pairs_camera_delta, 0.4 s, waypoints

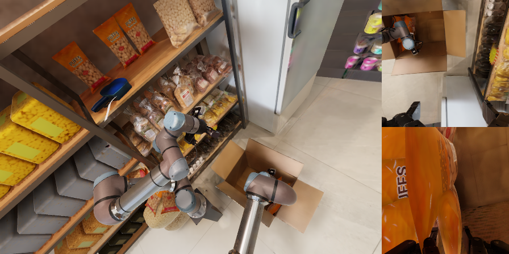R 746 491 1371, 66 39 64, -44 -49 75, 38. L 115 13 841, 61 12 78, -66 -47 59, 88. Camera 1805, -34 -53 -78

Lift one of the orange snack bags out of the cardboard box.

R: position x=-1 y=+0 z=-1 grip=-15
